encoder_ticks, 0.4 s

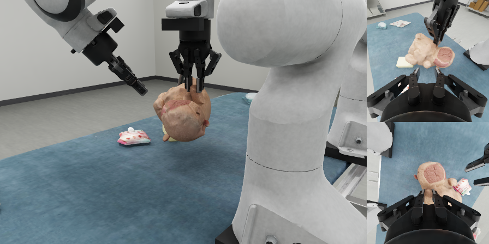R joints 59 -6 -11 -142 -2 136 -101, 307 96 208, 0 -1 -100, 96 27 0, 19. L joints -8 7 15 -129 -33 102 103, 416 183 200, -37 -56 -74, -83 55 1, 43. Camera -160 654 346, 64 -71 -31, -74 -67 0
2722,1978,1926,433,2024,3591,904,19,1959,2126,2221,579,1674,3211,3221,43

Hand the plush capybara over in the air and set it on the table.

2721,1978,1928,434,2025,3590,904,0,1947,2116,2204,526,1649,3275,3231,43
